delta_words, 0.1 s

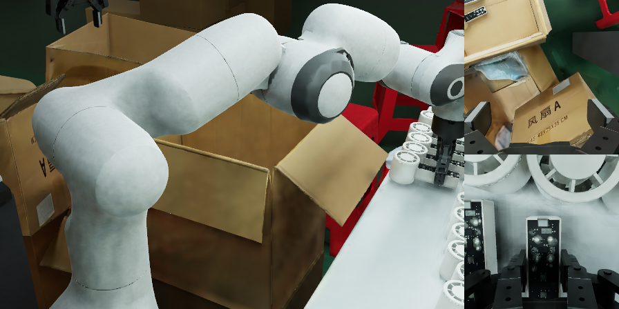R 476 653 1114, 2 100 4, -35 4 -93, 26. L -357 370 1307, -2 100 0, -73 -1 -69, 85. Camera 688, 0 48 88, 100 0 0

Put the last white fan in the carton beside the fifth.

R left 4 up 48 near 3 tipaway 0 close 26 L open 1
